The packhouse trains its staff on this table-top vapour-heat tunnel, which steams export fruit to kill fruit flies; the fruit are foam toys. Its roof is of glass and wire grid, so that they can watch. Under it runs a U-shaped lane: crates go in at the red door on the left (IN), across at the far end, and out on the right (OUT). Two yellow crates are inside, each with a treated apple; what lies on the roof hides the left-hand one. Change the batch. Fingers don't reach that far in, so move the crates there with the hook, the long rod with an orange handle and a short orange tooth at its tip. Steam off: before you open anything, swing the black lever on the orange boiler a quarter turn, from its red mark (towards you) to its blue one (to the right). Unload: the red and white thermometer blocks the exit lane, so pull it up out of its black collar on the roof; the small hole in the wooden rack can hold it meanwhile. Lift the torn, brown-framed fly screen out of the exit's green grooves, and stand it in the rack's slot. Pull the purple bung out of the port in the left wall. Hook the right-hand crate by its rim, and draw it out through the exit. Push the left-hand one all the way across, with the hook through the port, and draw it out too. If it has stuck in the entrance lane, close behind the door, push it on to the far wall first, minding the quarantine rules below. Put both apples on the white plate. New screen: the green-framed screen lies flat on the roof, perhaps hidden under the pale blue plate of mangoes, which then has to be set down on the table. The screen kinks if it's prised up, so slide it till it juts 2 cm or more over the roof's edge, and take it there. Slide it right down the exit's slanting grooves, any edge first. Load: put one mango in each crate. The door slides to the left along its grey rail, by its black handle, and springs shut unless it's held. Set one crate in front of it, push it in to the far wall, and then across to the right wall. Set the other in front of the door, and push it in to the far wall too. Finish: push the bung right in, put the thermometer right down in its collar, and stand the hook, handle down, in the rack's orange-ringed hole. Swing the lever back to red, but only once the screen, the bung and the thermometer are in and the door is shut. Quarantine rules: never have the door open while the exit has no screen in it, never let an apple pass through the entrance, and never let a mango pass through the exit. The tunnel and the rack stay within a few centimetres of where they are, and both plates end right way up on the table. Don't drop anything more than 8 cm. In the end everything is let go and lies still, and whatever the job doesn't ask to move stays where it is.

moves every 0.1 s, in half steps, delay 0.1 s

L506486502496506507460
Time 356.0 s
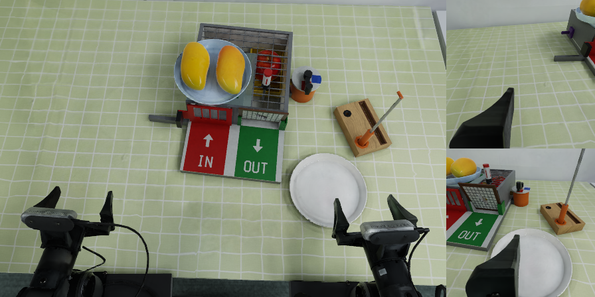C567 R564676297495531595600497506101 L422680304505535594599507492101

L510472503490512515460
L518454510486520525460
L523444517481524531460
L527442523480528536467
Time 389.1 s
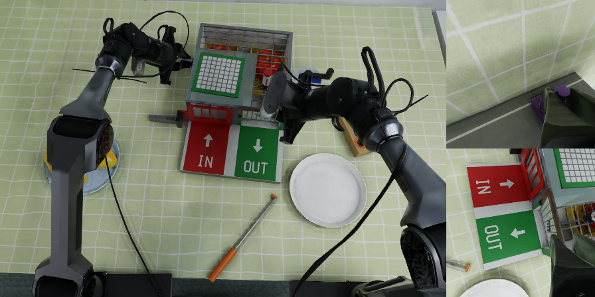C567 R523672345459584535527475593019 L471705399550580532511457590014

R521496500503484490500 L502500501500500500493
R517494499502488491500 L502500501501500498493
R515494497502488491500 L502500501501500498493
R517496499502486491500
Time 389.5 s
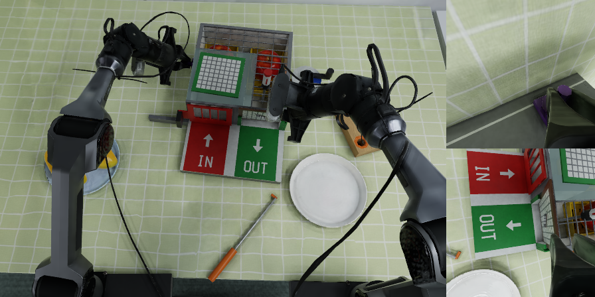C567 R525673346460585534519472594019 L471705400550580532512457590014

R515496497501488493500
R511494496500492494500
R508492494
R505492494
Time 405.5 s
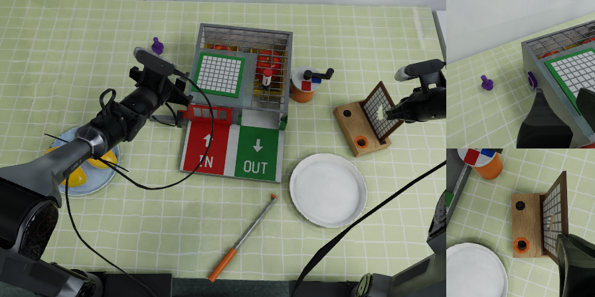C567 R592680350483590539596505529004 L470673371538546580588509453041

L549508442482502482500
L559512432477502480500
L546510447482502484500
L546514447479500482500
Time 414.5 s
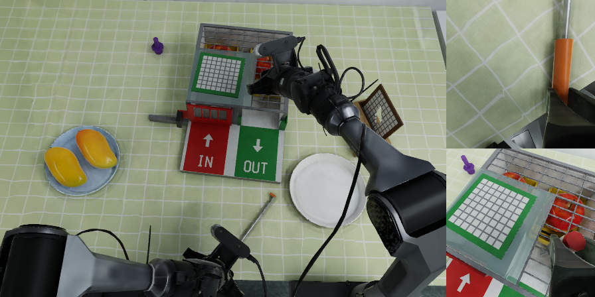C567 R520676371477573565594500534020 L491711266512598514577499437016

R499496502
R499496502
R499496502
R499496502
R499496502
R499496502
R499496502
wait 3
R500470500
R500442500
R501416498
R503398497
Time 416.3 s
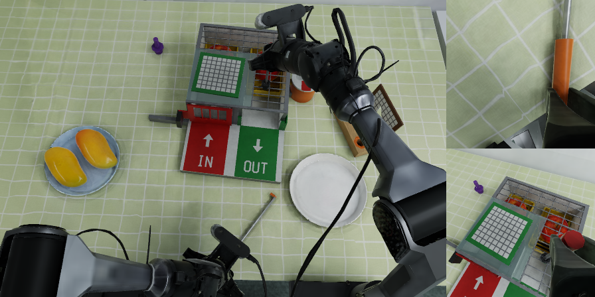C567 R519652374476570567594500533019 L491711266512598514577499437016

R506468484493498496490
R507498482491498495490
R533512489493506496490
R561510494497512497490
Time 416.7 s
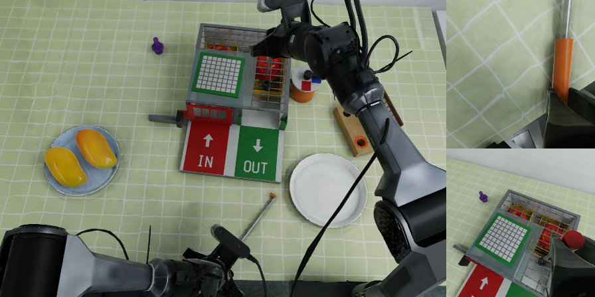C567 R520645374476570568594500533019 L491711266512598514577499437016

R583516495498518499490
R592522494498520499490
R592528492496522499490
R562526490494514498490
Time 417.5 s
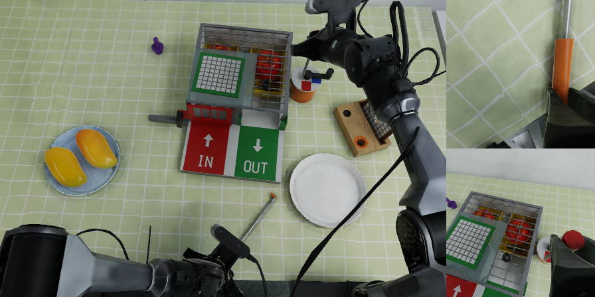C567 R544649374490569572599500514019 L491711266512598514577499437016

R558538476491514498490
R564540471491516498490
R581544467491518498490
R560538473491514498490
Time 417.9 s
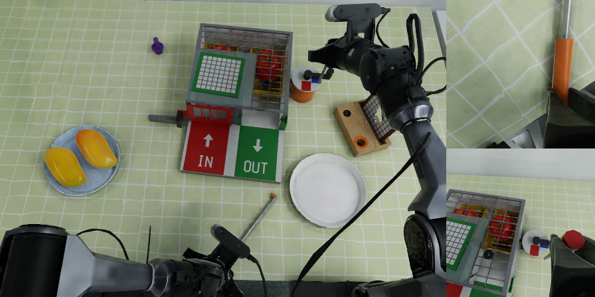C567 R555653372496570572600500505019 L491711266512598514577499437016

R560538470493514499490
R562538464493516499490
R575542459493518499490
R554536465493514499490
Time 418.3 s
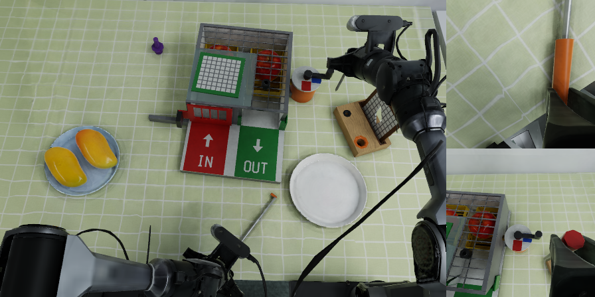C567 R565657368503570571600500496019 L491711266512598514577499437016

R543544468493512499490
R533548471492510501490
R533552471492508501490
R529548472491506498490
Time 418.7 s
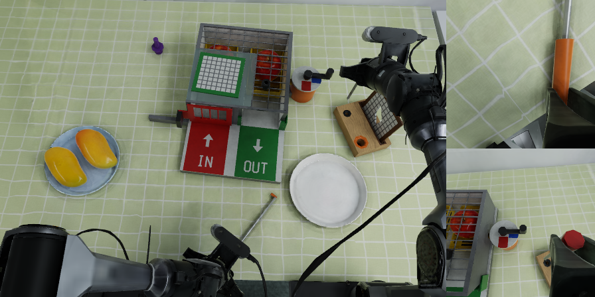C567 R572661366507570571599500490019 L491711266512598514577499437016

R519540474493506499490
R510536479493502499490
R506534481493502499490
R504536483493500499490
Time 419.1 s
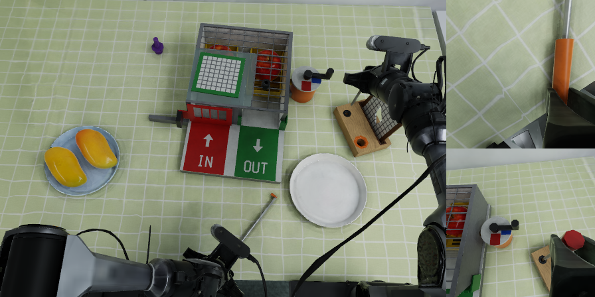C567 R574665364508570571599500488019 L491711266512598514577499437016

R502538483493500499490
R502540483491500498490
R500542484490500499490
R500538484490500499490
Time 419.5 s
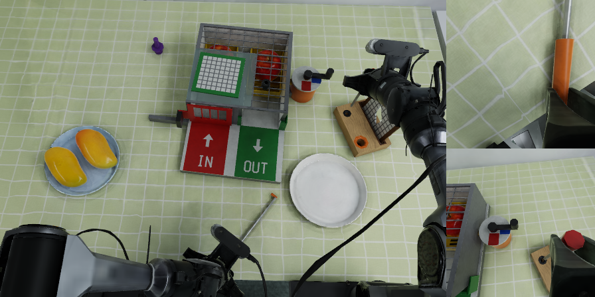C567 R574666364509569571599500488019 L491711266512598514577499437016

R500536484490500499490
R500534484489500501490
R499534483489500501490
R499534483489500501490
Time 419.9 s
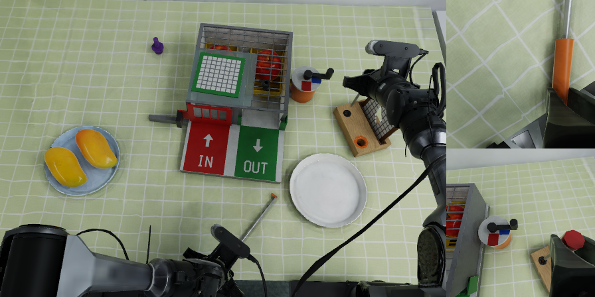C567 R574667364509569572599500488019 L491711266512598514577499437016

R499534483489500501490
R499528486490500499490
R499518492493500499490
R498510493
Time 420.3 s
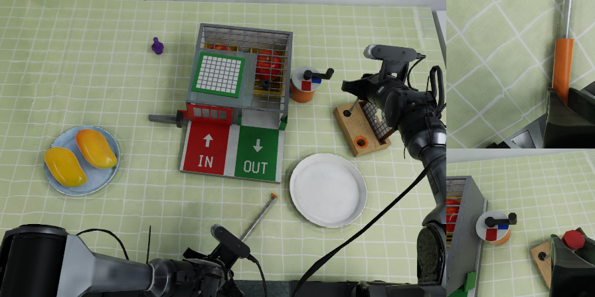C567 R574670363509572569599500488019 L491711266512598514577499437016

R498504496
hold
hold
hold
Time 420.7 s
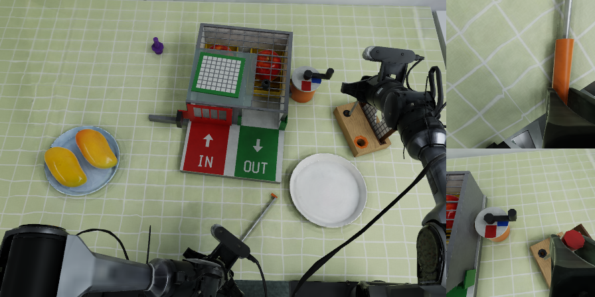C567 R574671362509573568599499488019 L491711266512598514577499437016

hold
R500500500503506500490
R499502502506512500490
R499502502506516500490
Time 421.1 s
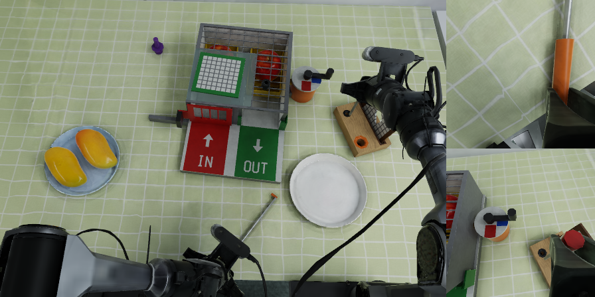C567 R574672362511573568599499485019 L491711266512598514577499437016

R499498504508516499490
R500498506508516499490
R502500504508518499490
R499502504507518498490
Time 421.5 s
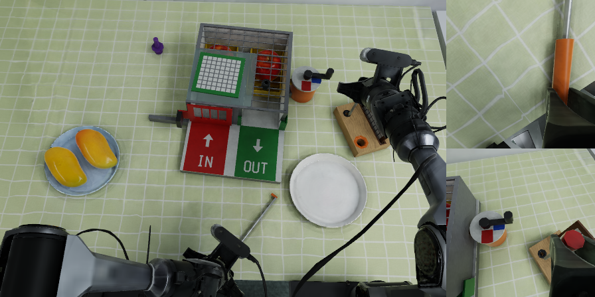C567 R574672362519570569597498475019 L491711266512598514577499437016

R500504503507520498490
R503506500505522497490
R506508500505524497490
R506506500504516498490
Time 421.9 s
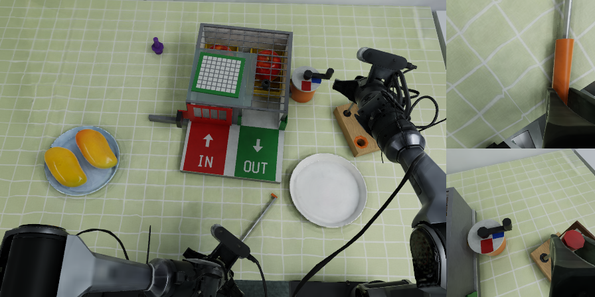C567 R573672363527567569594498465019 L491711266512598514577499437016

R507504498501510498490
R505508497
R503514497
R504518498
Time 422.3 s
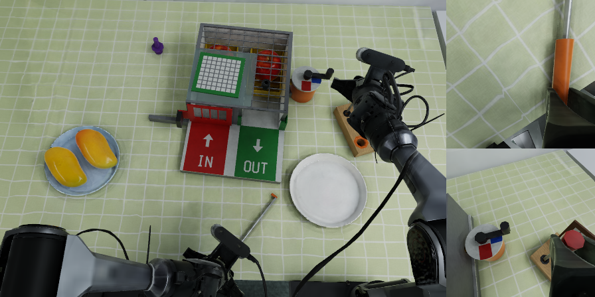C567 R573673363530566569592499461019 L491711266512598514577499437016

R504520498
R503516500
R500516500
R499516502
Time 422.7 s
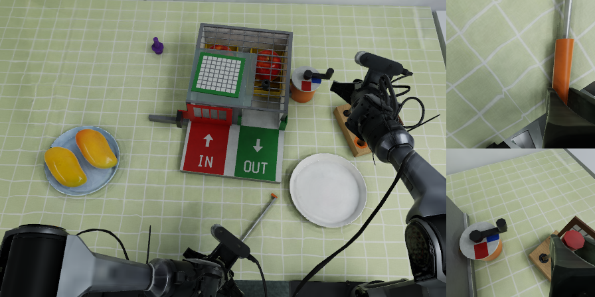C567 R574675363531566568592498460019 L491711266512598514577499437016

R499514502
R499510502
R500506500
hold
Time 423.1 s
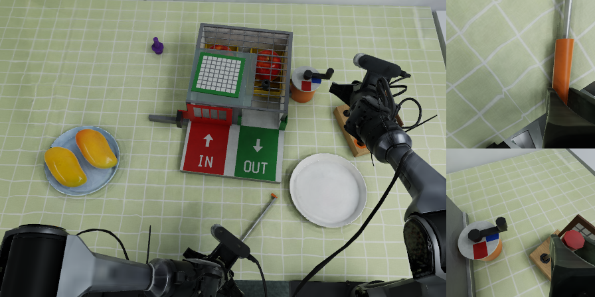C567 R574677363531566568592498460019 L491711266512598514577499437016

hold
hold
R500516500
R502530501
R502526501
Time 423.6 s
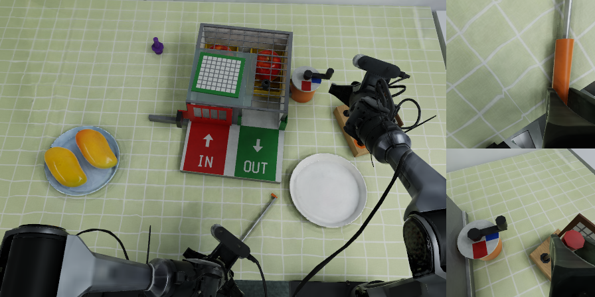C567 R574679363531566568592498461019 L491711266512598514577499437016

R500514500
R500502500501500498529
R500498500501500498529
R500500500500500500519
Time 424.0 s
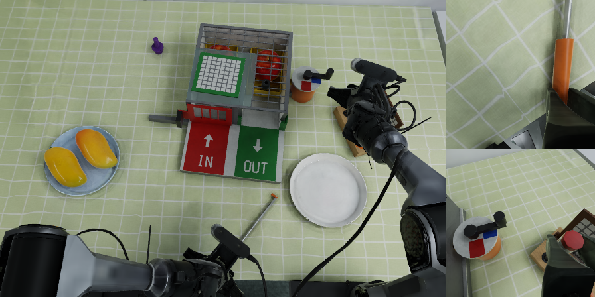C567 R574681363531566569592498461044 L491711266512598514577499437016

hold
hold
hold
hold
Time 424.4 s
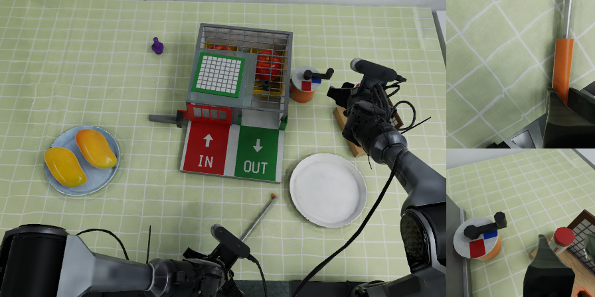C567 R574681363531566569592498461047 L491711266512598514577499437016

hold
hold
R493482481
R486462464
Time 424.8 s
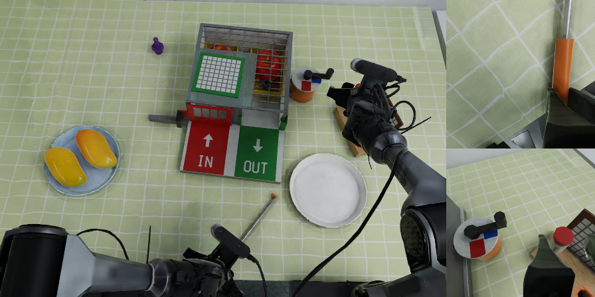C567 R574681363531566568592498461047 L491711266512598514577499437016

R476454442497494500540
R473454430494492500540
R477466438493492499539
R475488437489484501520 L497472497499498502490
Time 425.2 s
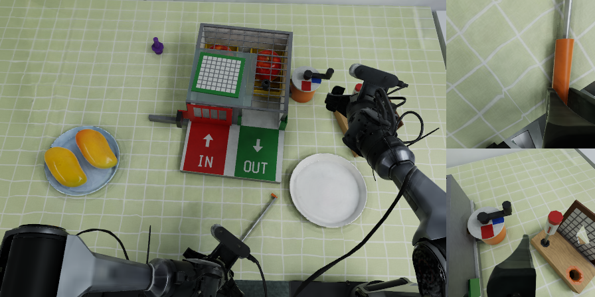C567 R569674353527568568594498465094 L491711266512598514577499437016

R469504434485476503507 L497442497497498500490
R475508449487480502500 L497442497
R467506453490474505500 L499434492481494494490
R459504449493470508500 L500432484467490490490
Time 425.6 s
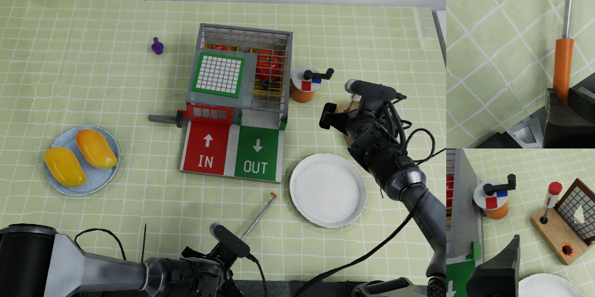C567 R566675344520574564596496474101 L490707266511599512578499437016

R453500444496462507500 L513426490460488482490
R452498443498460509500 L525424498460486473490
R453494447503462508500 L539426523465482467490
R454490452509462508500 L543428542467478464490
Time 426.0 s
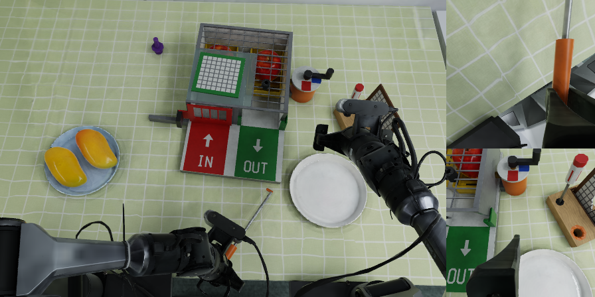C567 R557677333501578563600501497101 L492698267521597492582478448016

R460484458513464506500 L538436557470474464490
R462480462517466504500 L535442564471472467490
R466476466523470504500 L532448567472472465490
R474476469524474502500 L532450567475474465490
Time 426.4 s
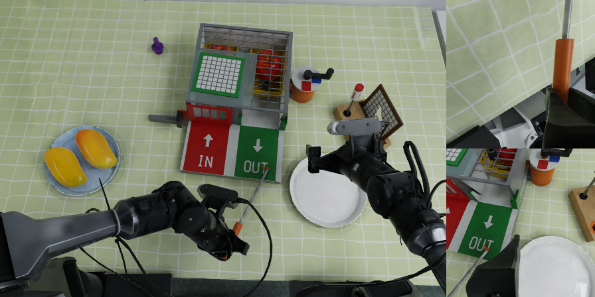C567 R551675325485573567598504517101 L497692279540590483585457469016

R483480483520482501500 L523462544482484474490
R491482489516488500500 L523464535488488477490
R495482493516492500500 L522466532491492477490
R497484492514494499500 L522466532493492478490
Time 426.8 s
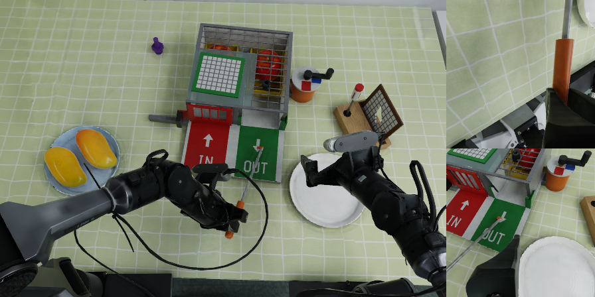C567 R548674321478567570596503527101 L499690288552584482582445482016

R498484493514494499500 L519466530494494479490
R498486496511496499500 L519466521496496483490
R500488497510496501500 L517468514497498485490
R501488498508498499500 L516468512496498486490
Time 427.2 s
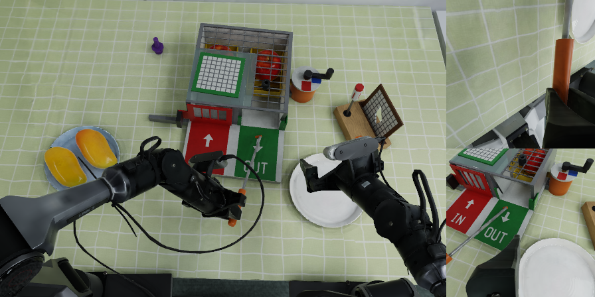C567 R547673320475564572595502531101 L501688293558580483579440488016

R503488500508498499500 L515470510498500487490
R503490500508500499500 L514470512498500487490
R503490500508500499500 L514470512499500486490
R503490500507500501500 L515470507499500486490
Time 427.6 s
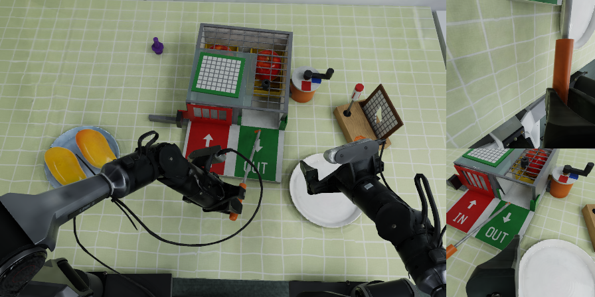C567 R547672319474562574595501532101 L501687296561578484577437490016

R502490501 L514472502499502489490
R502492501 L513474498499502492490
R502494501 L511476496499504492490
R503494503 L511476496498504493490
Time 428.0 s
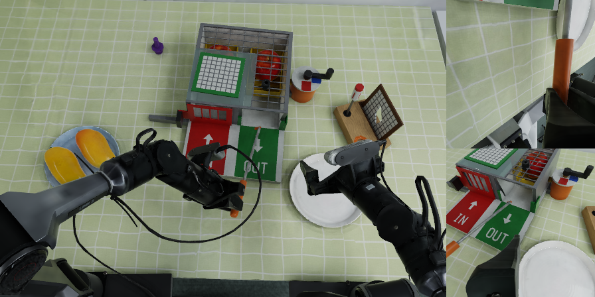C567 R547672319473561574594500533101 L501687296563577485576436491016

R503494503 L511476496498504493490
R503496503 L510478495500502494490
L505486497
L503490497
